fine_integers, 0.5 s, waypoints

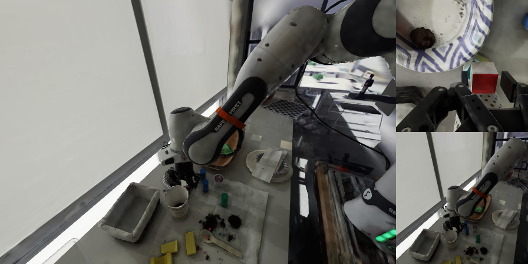R 610 211 59, -4 17 -99, -98 -20 0, 46. Camera 362 467 579, 45 -70 -56, -86 -51 -6
61009,21089,5930,-23422,19175,2054,4647

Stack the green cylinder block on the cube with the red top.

58872,18770,11032,-23551,19356,1696,7793
